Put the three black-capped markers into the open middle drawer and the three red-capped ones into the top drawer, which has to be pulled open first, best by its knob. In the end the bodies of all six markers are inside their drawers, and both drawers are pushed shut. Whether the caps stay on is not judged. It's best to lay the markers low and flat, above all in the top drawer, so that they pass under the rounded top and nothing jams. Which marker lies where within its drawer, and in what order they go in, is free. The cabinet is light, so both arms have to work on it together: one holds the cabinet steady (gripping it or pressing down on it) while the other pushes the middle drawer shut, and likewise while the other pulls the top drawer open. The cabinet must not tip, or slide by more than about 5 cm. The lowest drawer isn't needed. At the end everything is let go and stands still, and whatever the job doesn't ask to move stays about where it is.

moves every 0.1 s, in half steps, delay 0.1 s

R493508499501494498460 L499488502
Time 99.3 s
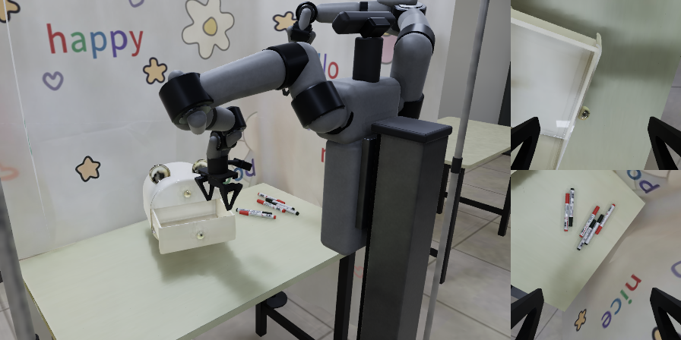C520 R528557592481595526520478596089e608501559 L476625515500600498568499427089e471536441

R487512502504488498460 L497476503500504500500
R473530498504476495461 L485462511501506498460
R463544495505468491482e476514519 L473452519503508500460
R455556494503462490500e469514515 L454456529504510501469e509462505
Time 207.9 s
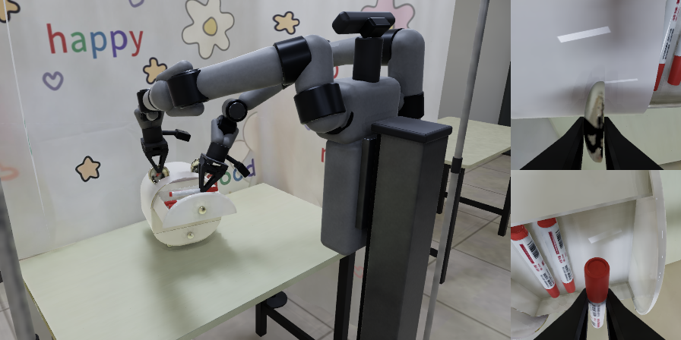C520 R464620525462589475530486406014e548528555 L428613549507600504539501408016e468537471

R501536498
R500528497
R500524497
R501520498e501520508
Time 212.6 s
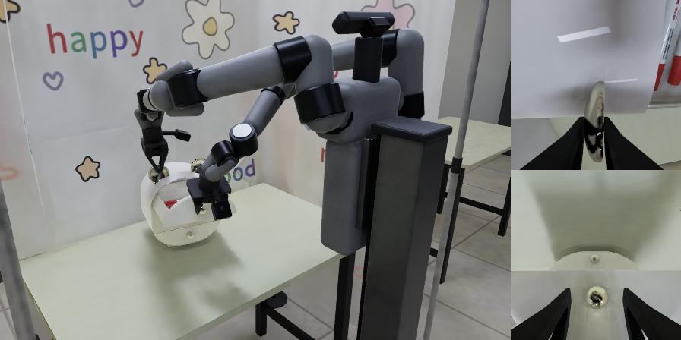C520 R468626505482590539410501456043e534533536 L428613549507600504539501408016e468537471

R473500538
R472498549
R467496558
R464494561
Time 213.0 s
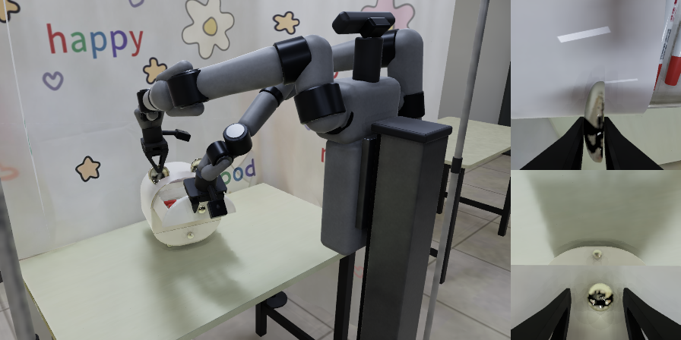C520 R465627513483591539410502455043e535534538 L428613549507600504539501408016e468537471

R460494569
R461494571
R463494568
R465494560
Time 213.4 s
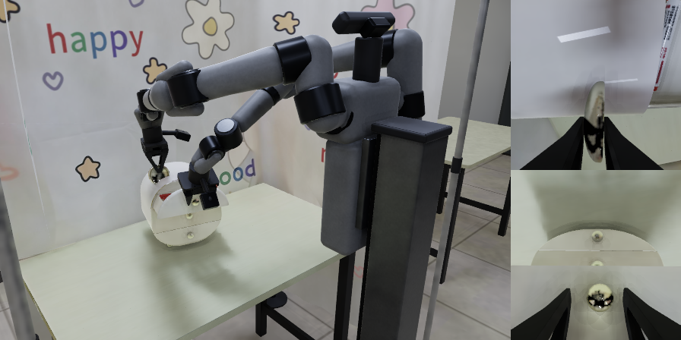C520 R458627526483591538410502456043e536535541 L428613549507600504539501408016e468537471

R475494539
R479494532
R478494529
R479494532
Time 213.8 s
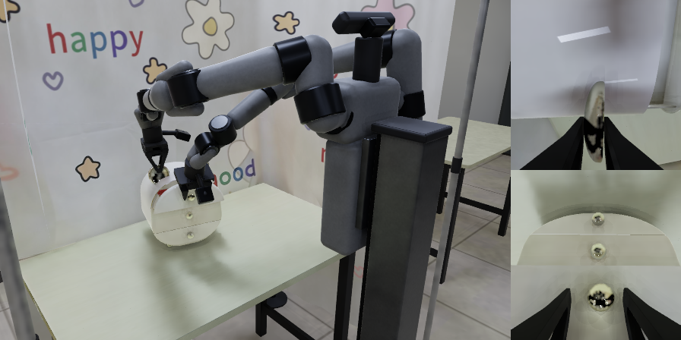C520 R454627534483591538410502456043e537536543 L428613549507600504539501408016e468537471

R483494520
R487494515
R486494514
R486494517
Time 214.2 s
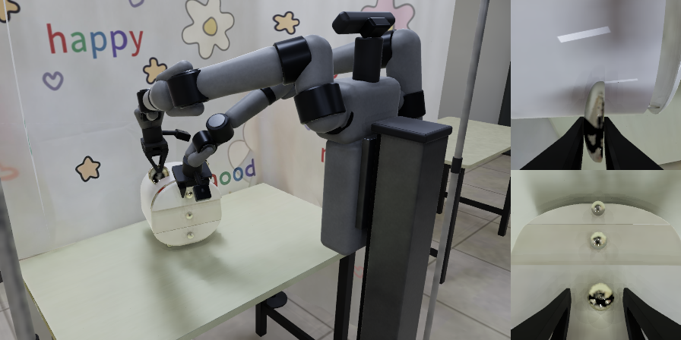C520 R453627538483591538410502456043e537536543 L428613549507600504539501408016e468537471

R486494517
R488494511
R488494511
R488494511
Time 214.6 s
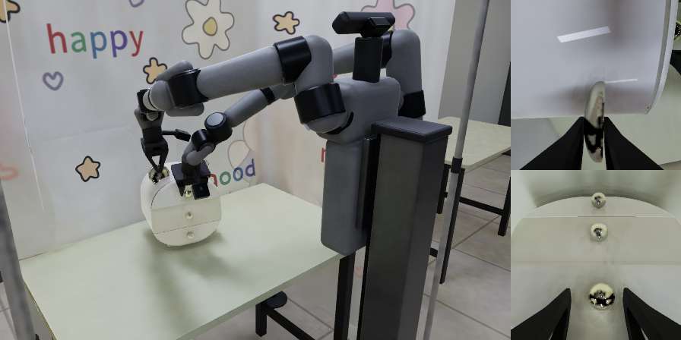C520 R451627540483591538410502456043e536537543 L428613549507600504539501408016e468537471

R488494508
R489494504
R490494505
R490494505
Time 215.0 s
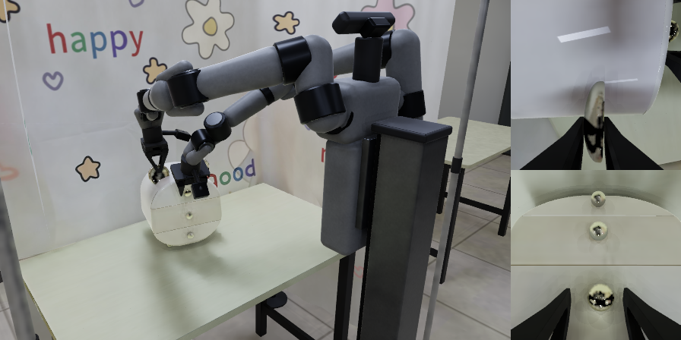C520 R451627541483591538410502456043e536537543 L428613549507600504539501408016e468537471

R492492504
R490492505
R492494504
R495496503
R496496505
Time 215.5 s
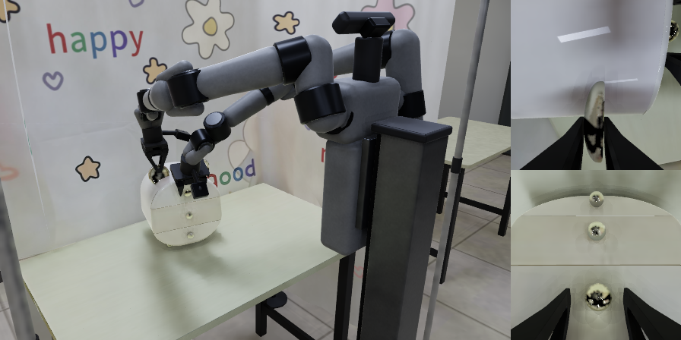C520 R451627541483591537410501456044e536537543 L428613549507600504539501408016e468537471

R496496505
R498496499 L501502498498502499529
R502494491 L501502498498502499529
R511492478 L502498501501500498521
R518492466 L496486507
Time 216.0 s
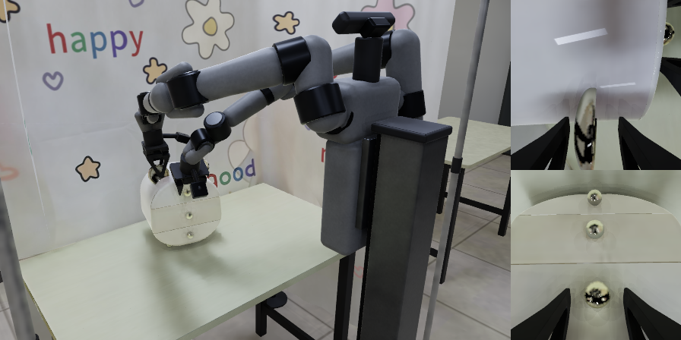C520 R450626540481591538410500456044e536537543 L429615548508600503538499408042e468537471

R526492457 L496482507
R530490458 L496480507
R534476469 L495466503
R538464477 L494454500
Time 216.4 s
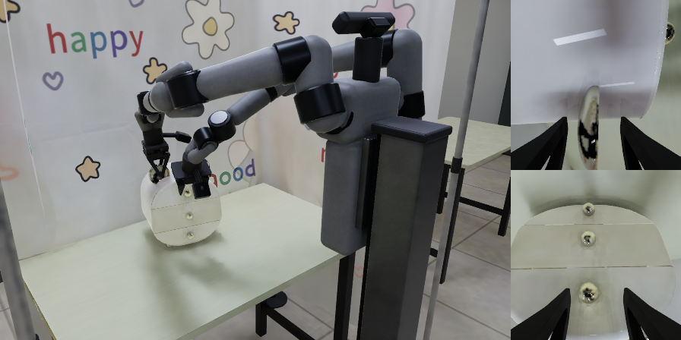C520 R453623532479590538411498455044e537533543 L429614549509600503538499408043e468537471

R537448484 L488434498
R536440486 L488424498
R525464492e516468506 L493446502e504478495
R525470495e515472504 L490446499
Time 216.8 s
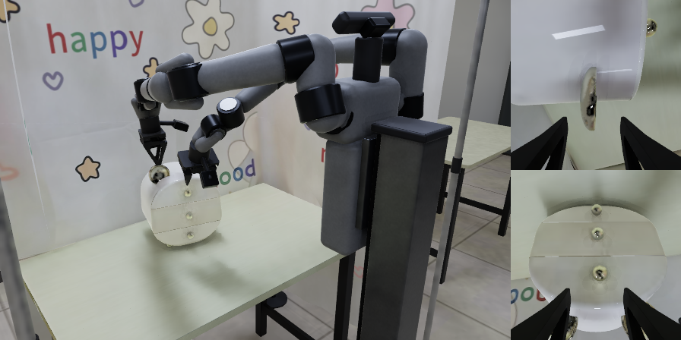C520 R458613529479590538411498455044e541525545 L428604548508600503539500408043e469532469

R533462489 L490436494
R522468490e515482510 L490452494e505480497
R515482494 L487458500
R519492496 L490468497
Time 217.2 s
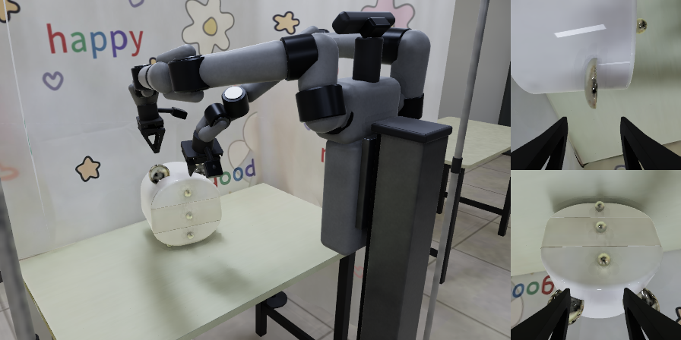C520 R461606527480590538410499455044e544520546 L427595548508600504538500407043e470529469

R517496496 L495480496
R510498495 L496488499
R508500496 L496490499
R508502496 L496490499
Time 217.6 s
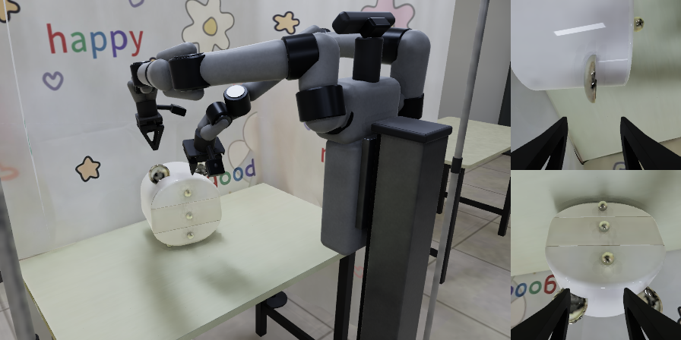C520 R463605527480590538410499456044e545520547 L427593547508600503538500407043e470528469

R505500497 L496490499
R504500498 L496490499
L497492500
L499496502
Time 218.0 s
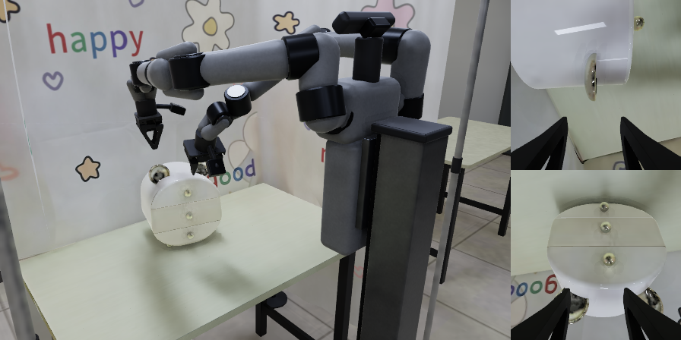C520 R463605527481590538410500455044e545519547 L426592547508600504538500408043e470527468

hold
hold
hold
hold
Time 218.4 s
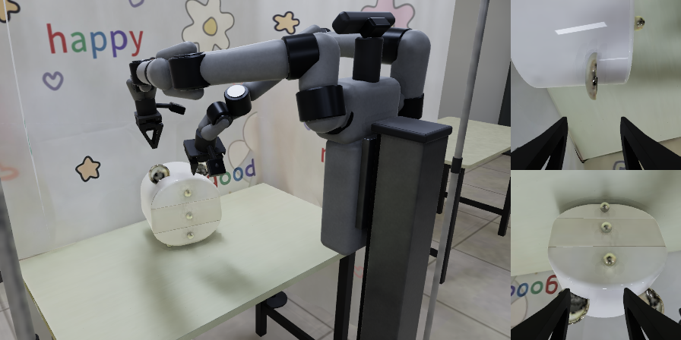C520 R463605527481590538410500456044e545519547 L426592547508600504538500408043e470527468

hold
hold
hold
hold
